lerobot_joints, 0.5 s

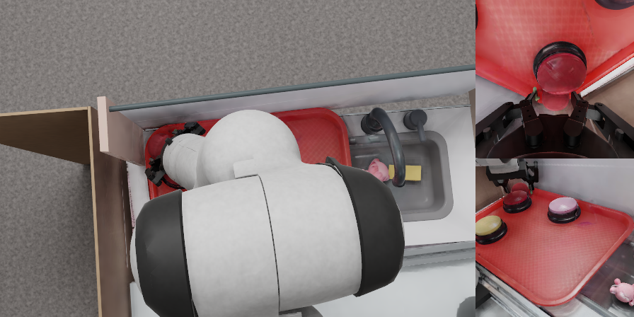R joints -3 18 9 -170 -38 209 130, 322 169 101, 22 36 -91, -75 66 8, 60. Camera 208 23 1112, 9 1 -100, -4 -100 -1
{"j1.pos": -3.1, "j2.pos": 17.9, "j3.pos": 8.9, "j4.pos": -169.8, "j5.pos": -38.4, "j6.pos": 208.7, "j7.pos": 129.8, "grip.pos": 70}

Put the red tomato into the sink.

{"j1.pos": -1.0, "j2.pos": 21.0, "j3.pos": 8.7, "j4.pos": -168.4, "j5.pos": -35.1, "j6.pos": 210.2, "j7.pos": 128.8, "grip.pos": 70}
